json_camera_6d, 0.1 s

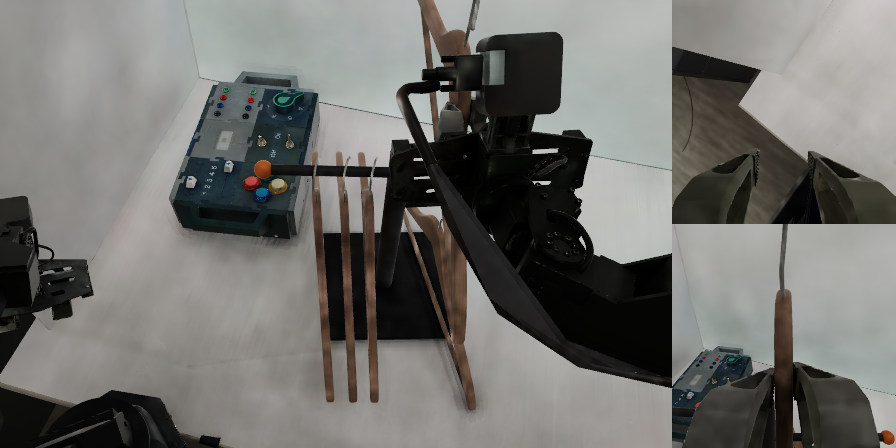R 113 -103 488, -3 -63 78, 100 -4 1, 12. L -396 123 707, -29 47 83, 90 -17 41, 39. Camera 835, 0 -57 -82
{"right": {"position": [0.113, -0.103, 0.488], "rotation": [-0.024, -0.779, -0.627, 0.999, -0.039, 0.011], "gripper": 0.012}, "left": {"position": [-0.396, 0.123, 0.707], "rotation": [-0.335, -0.866, 0.371, 0.897, -0.173, 0.407], "gripper": 0.039}}

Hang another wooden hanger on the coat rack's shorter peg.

{"right": {"position": [0.063, -0.106, 0.487], "rotation": [-0.050, -0.778, -0.626, 0.995, -0.090, 0.032], "gripper": 0.000}, "left": {"position": [-0.396, 0.124, 0.707], "rotation": [-0.335, -0.866, 0.371, 0.897, -0.173, 0.407], "gripper": 0.040}}
